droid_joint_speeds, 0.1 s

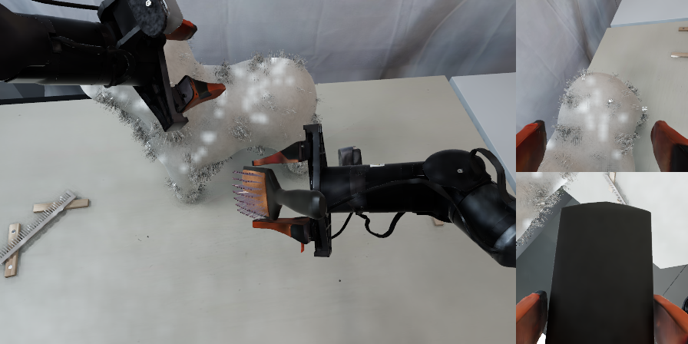R joints 13 72 -46 78 57 39, 248 -60 278, 29 89 -36, -79 1 -61, 68. L joints -16 96 -105 -37 57 65, 364 10 407, 46 -73 -50, -88 -30 -37, 74. Camera 1 0 701, 55 -11 -83, -14 -99 3

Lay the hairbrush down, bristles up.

[-0.01, 0.01, 0.15, 0.39, 0.20, 0.25, 0.72, -0.16, -0.55, 0.92, -0.78, 0.04, 0.97, 0.25]
